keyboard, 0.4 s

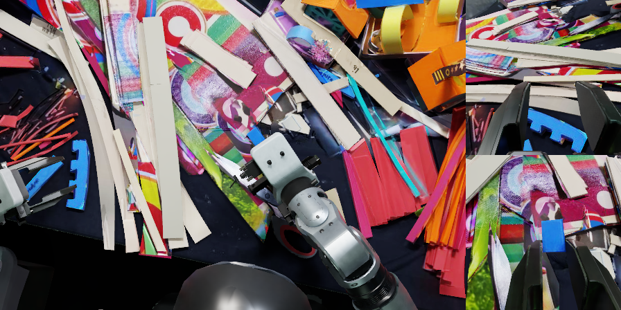R 44 880 190, -41 55 72, 83 -10 55, 18. L -239 842 138, 83 38 42, 39 15 -91, 38. Camera 953, 0 98 20, 100 0 0

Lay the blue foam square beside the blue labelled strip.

R> a15 r9 s14 i4 q10 l2 x18 L> d48 f3 w4 i3 e9 j2
